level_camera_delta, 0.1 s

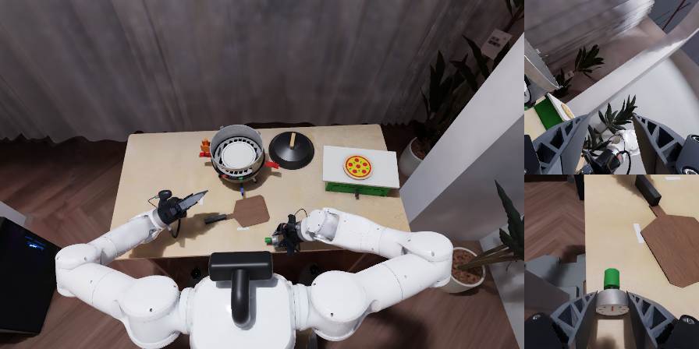R 43 1175 393, -62 78 5, 7 -1 100, 32. L -214 996 490, 86 -38 32, -12 -78 -62, 44. Camera 1224, -1 87 50, 100 1 0

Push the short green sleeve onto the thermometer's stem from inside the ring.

R476450542509516498468 L476535527485480496499
